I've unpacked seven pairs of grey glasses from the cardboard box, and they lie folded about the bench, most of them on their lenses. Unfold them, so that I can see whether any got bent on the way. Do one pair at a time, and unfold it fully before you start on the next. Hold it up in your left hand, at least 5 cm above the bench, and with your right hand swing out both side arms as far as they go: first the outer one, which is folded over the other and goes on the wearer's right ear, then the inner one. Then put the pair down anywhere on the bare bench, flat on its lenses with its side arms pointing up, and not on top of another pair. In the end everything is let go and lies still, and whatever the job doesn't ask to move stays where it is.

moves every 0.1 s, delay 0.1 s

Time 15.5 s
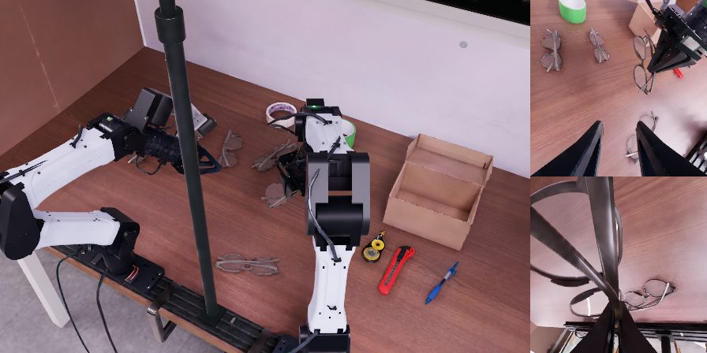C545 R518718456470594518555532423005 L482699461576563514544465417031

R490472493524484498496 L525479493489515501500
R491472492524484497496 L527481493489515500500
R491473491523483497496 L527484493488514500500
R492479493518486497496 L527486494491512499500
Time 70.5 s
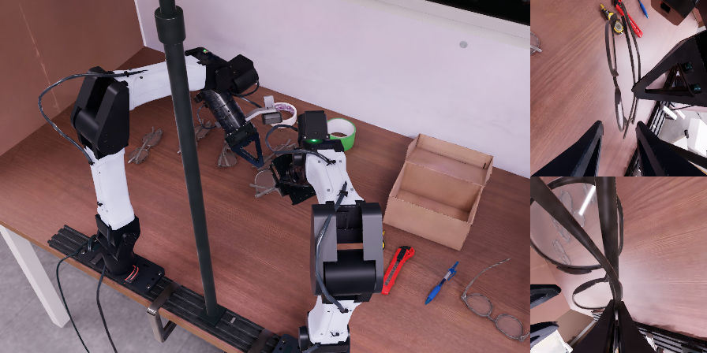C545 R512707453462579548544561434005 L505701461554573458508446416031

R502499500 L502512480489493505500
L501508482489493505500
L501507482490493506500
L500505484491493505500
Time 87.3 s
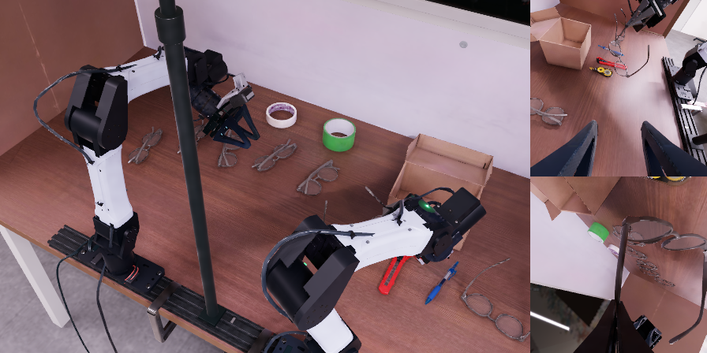C545 R569703429481553583424546454003 L500690469576545454461476411040

R540514471487512507498 L496501507
R539513469488512507498 L496501507
R530508477492507502498 L496501507
R529507476493507503498 L496501508
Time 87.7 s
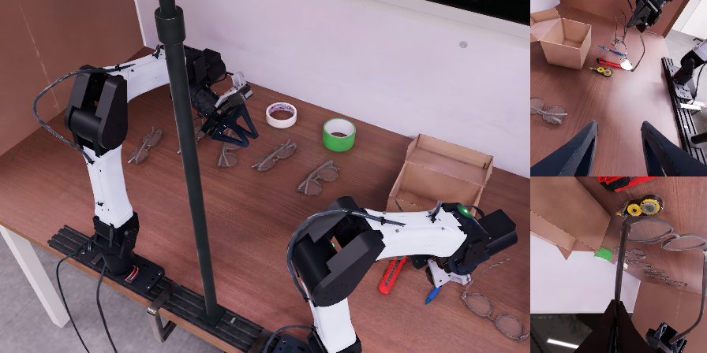C545 R580708421484560578413528460002 L499689470576545454461476411040

R531507472492507506498 L496501508
R529508474493507505498 L497501507
R531508472494506504498 L497501507
R531507469495507505498 L496501507
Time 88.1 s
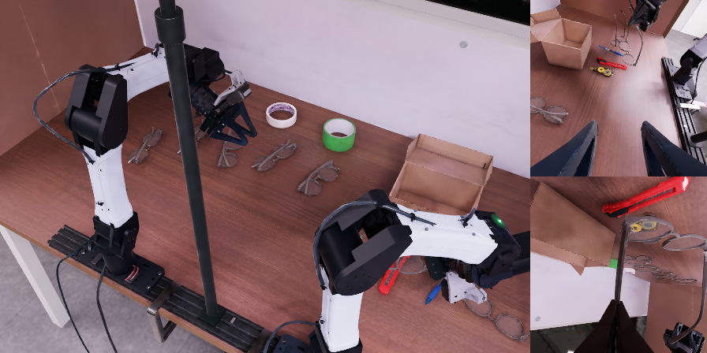C545 R587709415483563576407515467002 L498689470576545454461476411040

R534508467495507506498 L496501507
R533510467496507506498 L496502507499499501500
R533510466498507505498 L496502507
R534510464499507505498 L496502508
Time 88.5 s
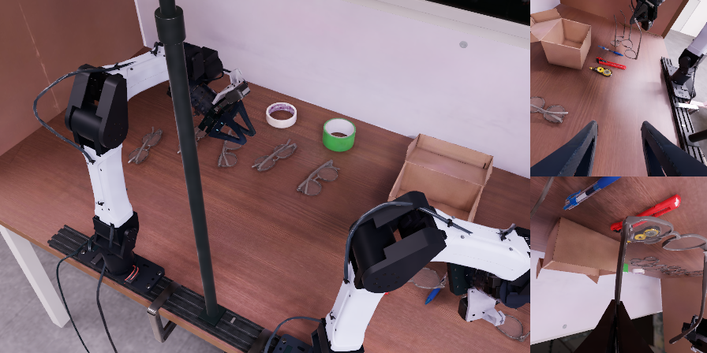C545 R598712406484563576403502478002 L497688470576545453461475412040

R523507473499504503498 L497502507
R522510473499503502498 L497502506500498500500
R522512471500504503498 L496503506
R525516466500505504498 L495503505498498501500
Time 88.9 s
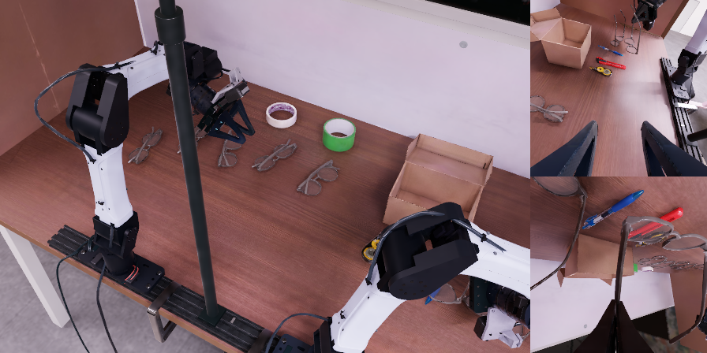C545 R606714398485561578401495485002 L497688471576545454461475411040

R519514471500504503498 L495503505
R511516479500502501498 L496503504
R506517485 L497503505
R504519487500500500498 L497503505
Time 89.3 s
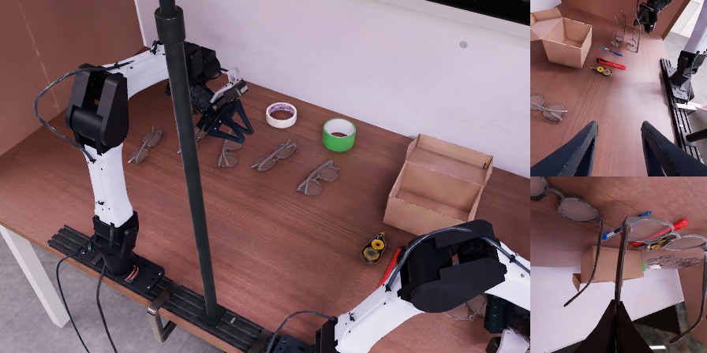C545 R611719392486559579401490490002 L497688471577545454462474411040

R503520488 L497503504
R502518488500500501498 L497503505
R500516489 L497503505499499501500
R499514490 L497503505
